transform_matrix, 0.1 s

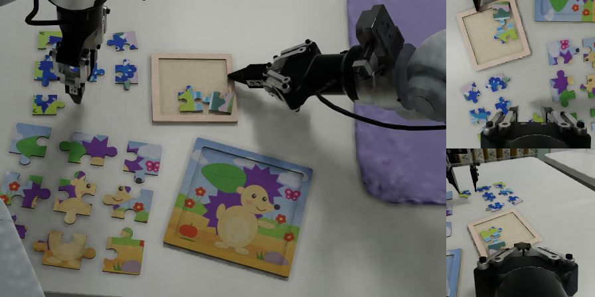R 626 48 13, 39 73 -57, 88 -47 0, 0. L 591 240 37, 0 2 -100, -96 29 1, 36. Camera 6 195 851, 52 -13 -85, -7 -99 11
right matrix: 0.271 0.880 0.389 0.626 0.497 -0.474 0.727 0.048 0.824 -0.004 -0.566 0.013; gripper: 0.000
left matrix: -0.286 -0.958 -0.002 0.591 -0.958 0.286 0.022 0.240 -0.021 0.008 -1.000 0.037; gripper: 0.036

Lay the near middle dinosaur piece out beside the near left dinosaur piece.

right matrix: 0.276 0.879 0.388 0.626 0.501 -0.476 0.723 0.047 0.820 -0.005 -0.572 0.011
left matrix: -0.433 -0.901 0.001 0.593 -0.901 0.433 0.016 0.222 -0.015 0.006 -1.000 0.040; gripper: 0.035
